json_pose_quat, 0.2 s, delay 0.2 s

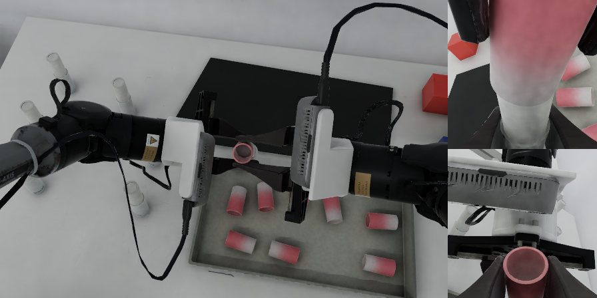R 343 2 205, 16 94 -31, 81 5 58, 24. L 384 4 132, 23 -90 -37, -89 -4 -45, 23. Camera 91 -12 681, 47 8 -88, 17 -99 0
{"right": {"position": [0.343, 0.002, 0.205], "rotation": [0.215, -0.416, -0.692, -0.549], "gripper": 0.024}, "left": {"position": [0.384, 0.004, 0.132], "rotation": [0.220, 0.505, -0.657, 0.515], "gripper": 0.023}}

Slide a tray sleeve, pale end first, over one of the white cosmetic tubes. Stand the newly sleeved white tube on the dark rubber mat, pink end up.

{"right": {"position": [0.352, -0.001, 0.189], "rotation": [0.250, -0.480, -0.649, -0.535], "gripper": 0.022}, "left": {"position": [0.383, 0.003, 0.133], "rotation": [0.223, 0.500, -0.659, 0.515], "gripper": 0.011}}
